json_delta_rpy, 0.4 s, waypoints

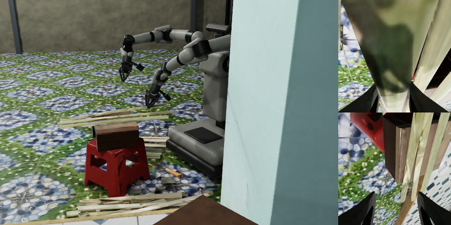R 445 -307 537, 38 38 -84, 17 87 47, 47. L 374 -152 396, 46 4 -88, 24 96 17, 32. Camera 1286 1455 1032, -52 -78 -34, -84 55 0

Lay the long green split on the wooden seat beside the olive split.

{"right": {"position": {"x": 0.0, "y": -0.1, "z": -0.2}, "rotation": {"roll": 0.0, "pitch": 0.1, "yaw": 0.0}, "grip": 0.53}, "left": {"position": {"x": 0.8, "y": -0.1, "z": -1.1}, "rotation": {"roll": -0.4, "pitch": 0.0, "yaw": 0.6}, "grip": 0.00}}
